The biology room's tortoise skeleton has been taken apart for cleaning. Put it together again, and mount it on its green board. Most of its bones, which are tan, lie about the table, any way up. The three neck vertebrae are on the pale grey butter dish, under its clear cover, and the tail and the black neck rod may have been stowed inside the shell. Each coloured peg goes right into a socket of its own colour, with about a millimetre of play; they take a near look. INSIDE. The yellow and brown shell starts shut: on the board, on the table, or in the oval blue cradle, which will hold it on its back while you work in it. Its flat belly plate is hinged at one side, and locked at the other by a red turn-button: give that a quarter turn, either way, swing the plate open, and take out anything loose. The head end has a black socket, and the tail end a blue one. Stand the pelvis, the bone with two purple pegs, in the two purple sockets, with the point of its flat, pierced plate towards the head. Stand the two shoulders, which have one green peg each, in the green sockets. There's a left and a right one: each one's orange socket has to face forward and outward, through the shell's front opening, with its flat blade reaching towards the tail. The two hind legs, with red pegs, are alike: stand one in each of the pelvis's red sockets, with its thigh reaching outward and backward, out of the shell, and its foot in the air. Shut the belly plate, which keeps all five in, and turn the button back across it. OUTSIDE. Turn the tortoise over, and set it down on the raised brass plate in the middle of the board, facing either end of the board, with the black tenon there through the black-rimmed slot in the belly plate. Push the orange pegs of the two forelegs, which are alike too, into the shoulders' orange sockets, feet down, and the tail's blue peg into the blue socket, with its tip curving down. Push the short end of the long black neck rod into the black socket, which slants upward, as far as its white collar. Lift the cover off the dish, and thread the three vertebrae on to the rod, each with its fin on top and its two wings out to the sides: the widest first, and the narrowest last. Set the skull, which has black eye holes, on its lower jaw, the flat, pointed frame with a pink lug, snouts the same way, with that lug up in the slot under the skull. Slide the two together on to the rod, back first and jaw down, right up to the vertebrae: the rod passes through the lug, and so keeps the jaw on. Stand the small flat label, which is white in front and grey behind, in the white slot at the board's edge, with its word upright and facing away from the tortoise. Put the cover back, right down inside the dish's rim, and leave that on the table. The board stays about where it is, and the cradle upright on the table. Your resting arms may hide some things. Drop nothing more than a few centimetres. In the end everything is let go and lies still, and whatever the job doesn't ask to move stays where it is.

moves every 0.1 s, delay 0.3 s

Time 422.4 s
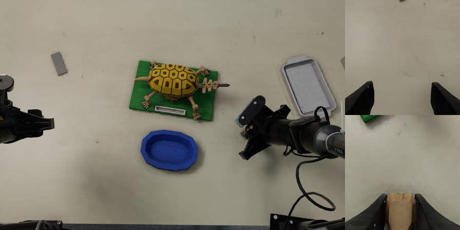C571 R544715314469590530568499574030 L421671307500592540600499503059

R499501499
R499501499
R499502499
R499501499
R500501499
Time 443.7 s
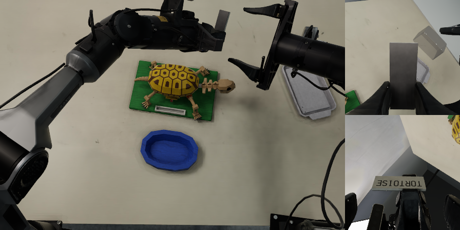C571 R528648343421533552474558423093 L520653345577555531561449440025

hold
R495501504500500501500
R490502507500499503500
R485504512
R484507516
R485508516
R487509516
R493507512
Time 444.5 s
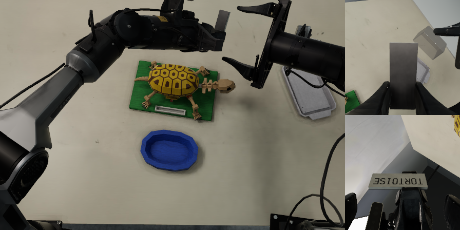C571 R525647343419531550474557423093 L521653345577555531561449440025

R498506509
R501504506500501499468
R502504506500501499468
R502504505500501499481
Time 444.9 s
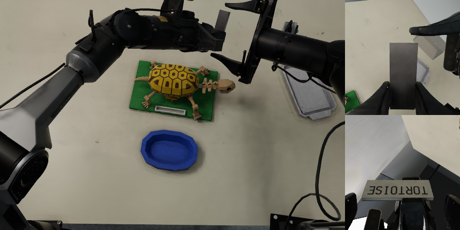C571 R520649347419530550474557422093 L521653345577555531561449440025

R501505504500501499493
R501505504500501499493
R501504503500501499493
R502503503
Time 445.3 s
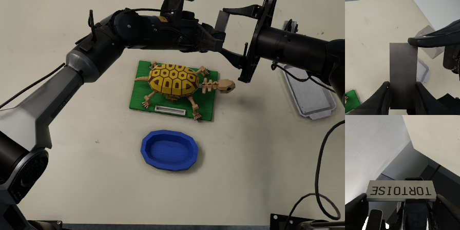C571 R520649347419530550473557422069 L520653345577556531561449440025

R502502502
R502502502
R502502502
R501502501
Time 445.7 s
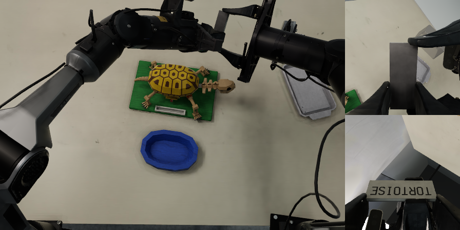C571 R520649347419530550473557422069 L520654345577556531561449440025

R501502501
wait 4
L501499500500500500514
L501499499500500500510
L501499499501500500506
R498496496
R497495494499498502490
R497495495499498502490
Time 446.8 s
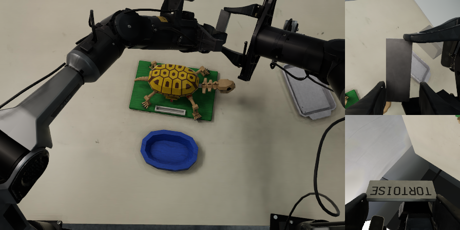C571 R521651349421532552473558423069 L521654345577556531561448440035

R497495495 L494498499
R498496497500499501504 L490495497
R499496498 L481490494
R500497499501500500490 L474486491499500501500
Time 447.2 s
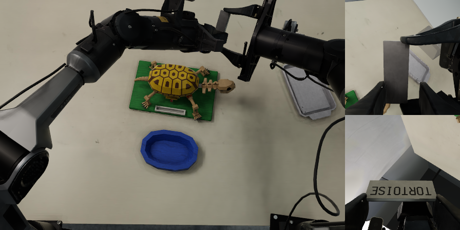C571 R520651349420532551473557423069 L521653345577555531561449440035

R500497499 L475488492
L480492493
R500500500500500500504 L488500495
L493505496498501501500
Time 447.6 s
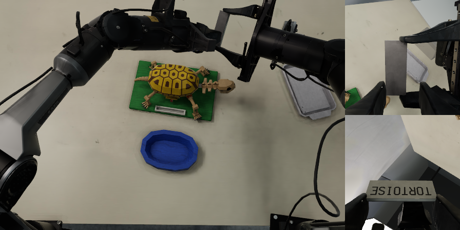C571 R520650348420531551473557422069 L516648343577554533561449440035

R500501500500500500490 L496506498
L497506499
L497504499
R500501500500500500504 L497504499
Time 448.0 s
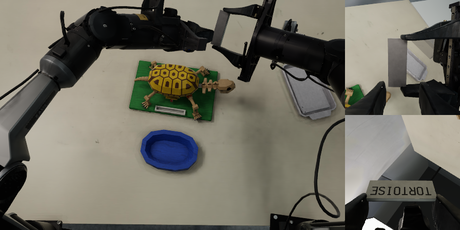C571 R520650348420531551473557423069 L513646342577554533561449440035

L498503499
R500500500500500500490 L499502499
hold
hold
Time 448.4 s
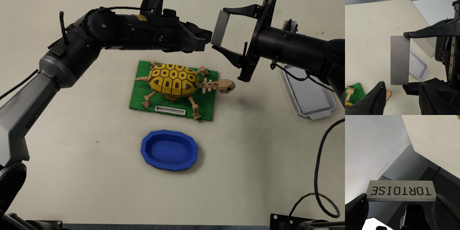C571 R520650348420531551473557423069 L512647342577555532562449440035

R500500500500500500504
L495508500499501501500
R500500500500500500490 L491514500498501502500
R496502497503497497490 L478532499495502504500
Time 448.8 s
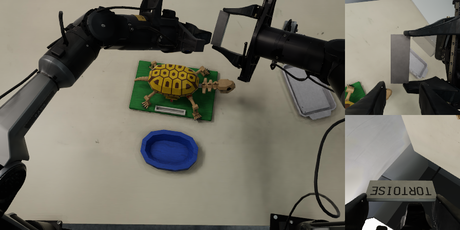C571 R520650348420531551473557423069 L512647342577555532561448440035

R493504494507494493490 L468545497494503504500
R484508486515486484504 L459554493492503504514
R478512479522479477500 L455557489492503502514
R474513474527474473490 L453554483493502500508
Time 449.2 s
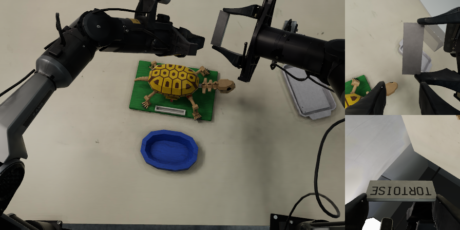C571 R520650348420531551473558423069 L509651342576557529562448441035

R475512474531472472490 L452552478493502498500
R478510475533471473490 L452548472494500495500
R480510476534470474504 L452545468495499493500
R483509478534470475500 L453541463497495491511
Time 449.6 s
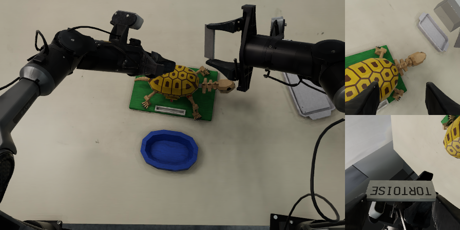C571 R514655341417540539506576435069 L491673338575563521563444446048

R484509479534469475490 L454537459499492489511
R486508480535469476490 L460529459502489490506
R488508481535469477490 L466522461504487491500
R490507484535468479504 L477513472504490493500
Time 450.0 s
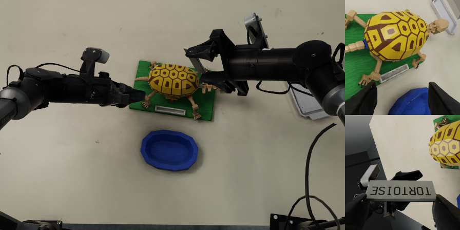C571 R507659331419552526546585473069 L474689326578559520561436453056

R491507486535467480500 L485507481504492495500
R492506487535467481490 L494501491503496497500
R493505488535466481490 L499499495
R494503489535466482490 L501498498
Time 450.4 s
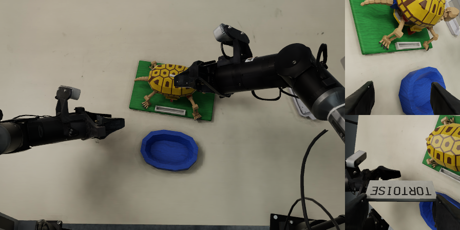C571 R503663324424562517564575516069 L463697315579553531562432461058

R494502491535465483504 L502498498
R495501493535465484500 L502498498
R495500494535465484490 L503498498
R495500496534464484490 L502498498
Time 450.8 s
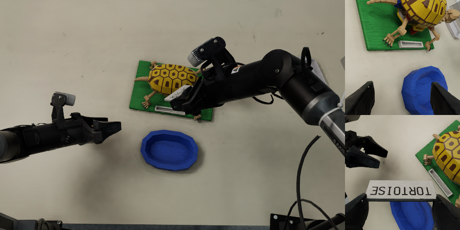C571 R501667317433573510558544569069 L461697313578552536562432462058

R495500498533463484490 L502499498
R494504503531463483490
R493508506530462482490
R492516511527462480490
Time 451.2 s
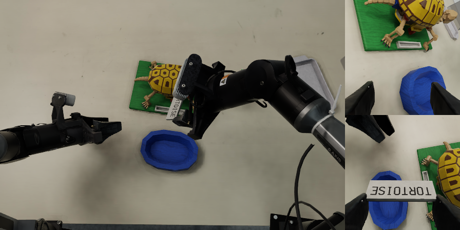C571 R501669312442581510527508596069 L461697313579550535561431461058

R492524515524462478490
R492532520521462476490
R492537523519461474490
R492540524517461473504
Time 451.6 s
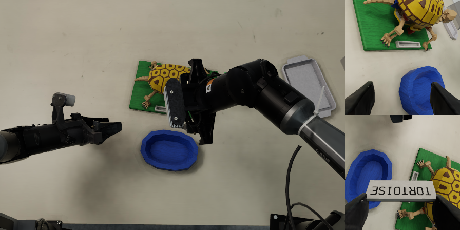C571 R500673313455588512482478596069 L462697313579550535561431461058

R493542524515461472490
R493541525514461472493
R493541525513460472493
R493537524512463474493
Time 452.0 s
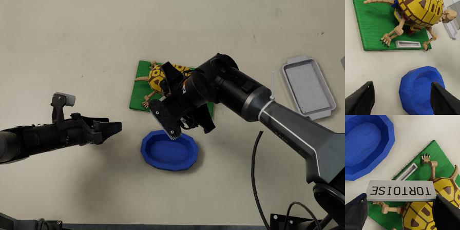C571 R498685319475596514437473573069 L462697313579550535561431461058

R493535521510466476490
R494528515507477484490
R495523510505486490490
R495513506503493496504
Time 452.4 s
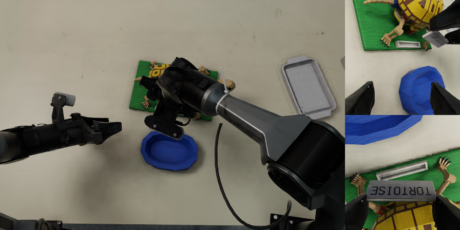C571 R497698327497598520407490537069 L462697313579550535561431461058

R494506505502496499500
R493502504502497501490
R493501504502498501490
R494501504502498501504
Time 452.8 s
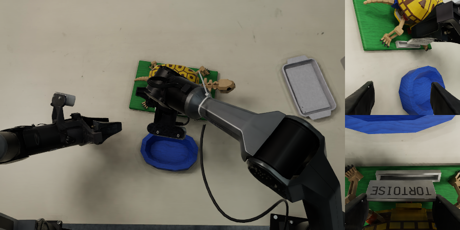C571 R497705329506597523402501522069 L462697313579550535561431461058

R494501503
R495501503502499501490
R496501502
R498500501500500501504
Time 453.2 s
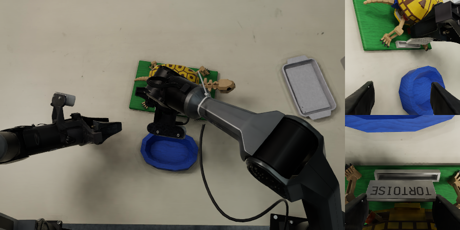C571 R497705329506597523402501521069 L462697313579550535561431461058

hold
R500500500500500500490
hold
R500503500500500500504
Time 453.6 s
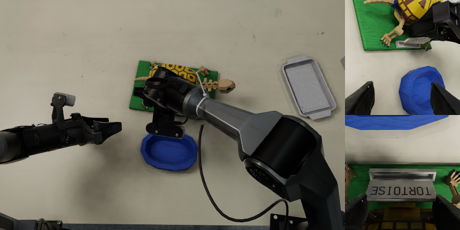C571 R496705330505597525402500519069 L462697313579550535561431461058

R500506500
R500507500501500500490
R501507500
R502507499501500499504
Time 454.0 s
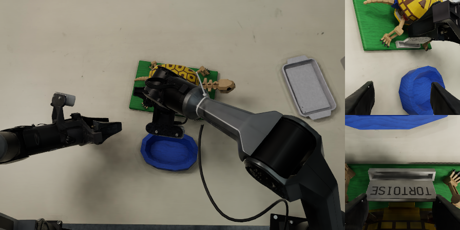C571 R495706330505597525402500519069 L462697313579550535561431461058

R503507498
R503507497500501499490
R503507497
R503506496499501499504
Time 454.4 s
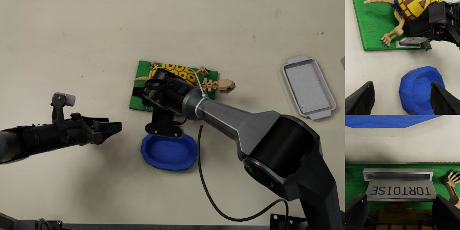C571 R495707331504596526402499519069 L462697313579550535561431461059

R503505496
R503504495499500498490
R503504495
R504504495499500499504
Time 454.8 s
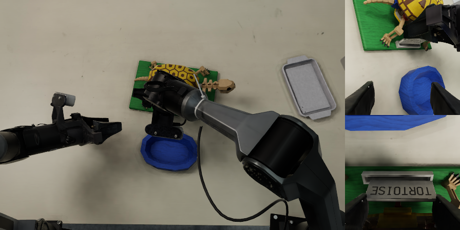C571 R494708330503596527402498519069 L462697313579550535561431461059

R504504497
R505505499499501499490
R504507500
R504506499499501499504
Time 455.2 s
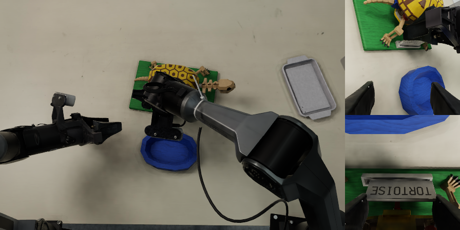C571 R494708330503596527402498518069 L462697313579550535561431461059

R504506499
R504506499499501498490
R504506499
R504506499499501499504
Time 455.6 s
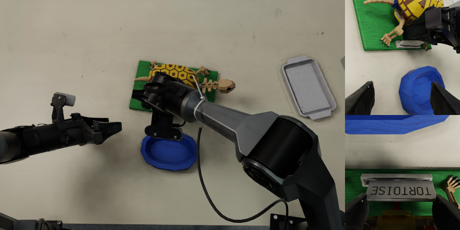C571 R494708330503596527402498518069 L462697313579550535561431461059

R504506498
R504506498499501498490
R504505498
R504505498499500499504
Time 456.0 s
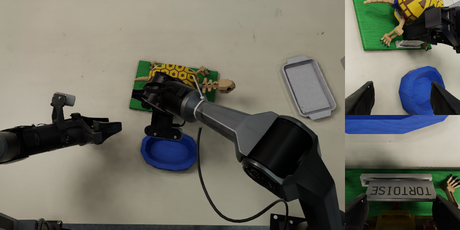C571 R494708330503596527402498518069 L462697313579550535561431461059

R503505499
R503505499499500499490
R503504499
R503504499499500499504
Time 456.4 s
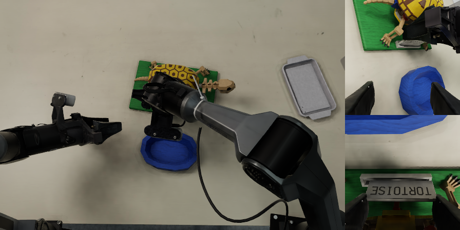C571 R494708330503596527402498519069 L462697313579550535561431461059

R504505499
R503504499499500499490
R503504499
R503504499500500499504
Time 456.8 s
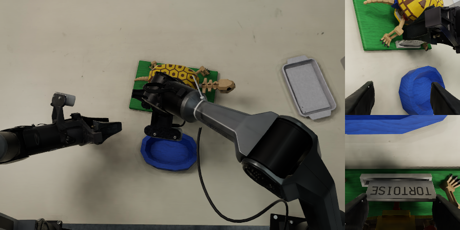C571 R494708330503596527402498519069 L462697313579550535561431461059

R503504499
R503504499499500499490
R503504498
R503504498499500498504
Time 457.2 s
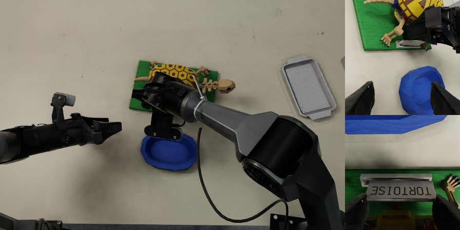C571 R494708330503596527402498519069 L462697313579550535561431461059

R502499499
R501495499500500500490
R500491500
R499487500500500501504
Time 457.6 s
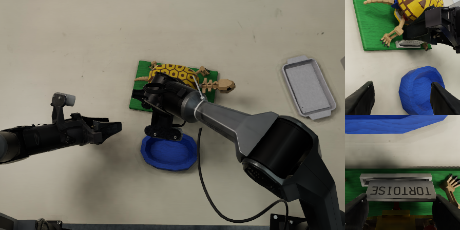C571 R494708330503596527402498519069 L462697313579550535561431461059

R499487500
R500488500500500500490
R500488500
R499488500500500501504
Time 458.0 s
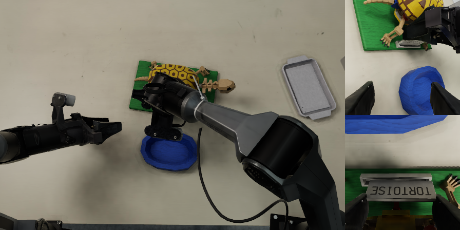C571 R494708330503596527402498519069 L462697313579550535561431461059

R499488500
R499488500500500501490
R498489501
R497489502501500502504
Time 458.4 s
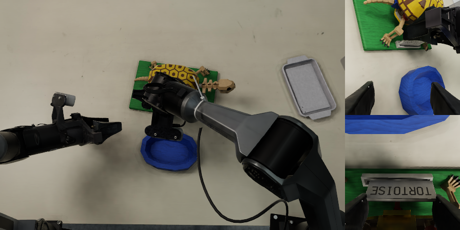C571 R494708330504596527402498518069 L462697313579550535561431461059

R495490503502500503500
R495493503502500502490
R497496502
R498499501501500501504
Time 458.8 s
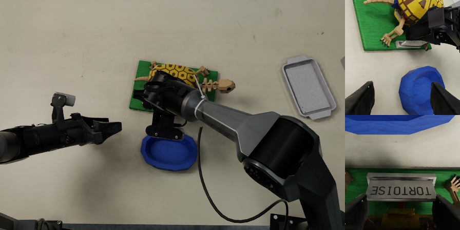C571 R495707329505597526402500519069 L462697313579550535561431461059

hold
R499500500500500500490
hold
R500501499500500500504
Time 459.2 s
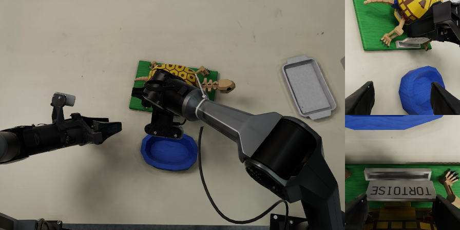C571 R494705330503596527402498519069 L462697313579550535561431461059

R502504499500501500500
R505507498499501500490
R505507498
R504505499499501499504
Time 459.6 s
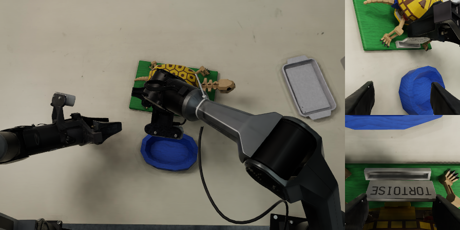C571 R494705330503596527402498519069 L462697313579550535561431461059

R503503500
R502502500499501500490
R502502500
R502502500499501500504
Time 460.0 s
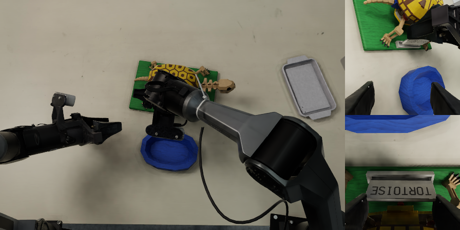C571 R495706329504596526402499519069 L462697313579550535561431461059

R502502500
R502502500500500499490
R501502500
R501502499500500499504
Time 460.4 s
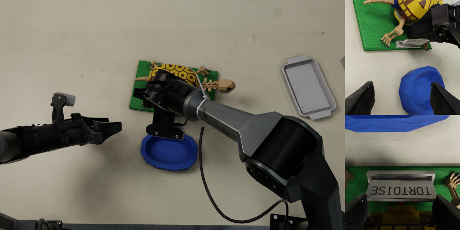C571 R495706330504597526402499520069 L462697313579550535561431461059

R501502499
R501502499500500500490
R500502499
R500501500500499500504
